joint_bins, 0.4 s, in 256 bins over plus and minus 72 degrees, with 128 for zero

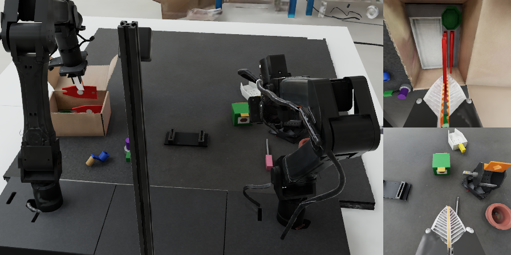R joints 19 55 26 -20 4 3, 270 -225 136, 67 9 -74, 15 -99 1, 0. L joints 6 110 86 -60 5 -91, 387 303 134, 12 -8 -99, 99 10 11, 4. Camera -727 -118 813, 81 7 -59, 8 -100 0

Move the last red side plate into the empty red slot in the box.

128 128 128 128 128 128 0 128 128 127 129 128 128 0
